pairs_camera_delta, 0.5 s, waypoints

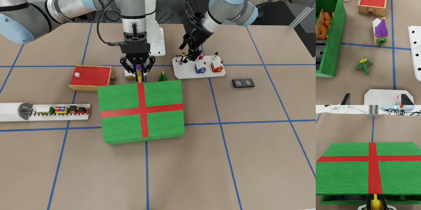R -75 -112 574, 0 76 65, -99 8 -9, 21. L 124 -253 711, -46 42 78, -14 -90 40, 88. Camera 707, 5 -42 -91

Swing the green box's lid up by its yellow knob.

R: position x=+16 y=+42 z=-126 rotation rx=+0.0 ry=+0.0 rz=-0.3 grip=-21 | L: position x=+0 y=+0 z=+0 grip=+1
